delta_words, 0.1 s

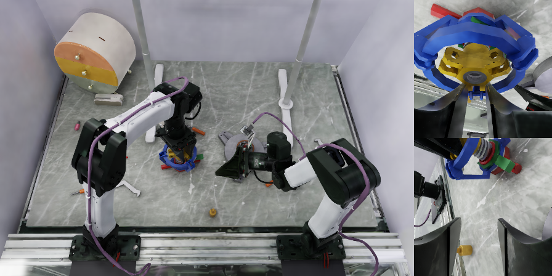R 79 885 406, -95 24 19, 30 78 55, 49. L -42 854 439, 1 100 -5, 77 2 64, 24. Camera 954, 3 86 51, 100 -4 0

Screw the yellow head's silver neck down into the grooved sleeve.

R right 0 tipaway 0 open 1 L right 1 down 3 away 1 tipaway 0 close 24
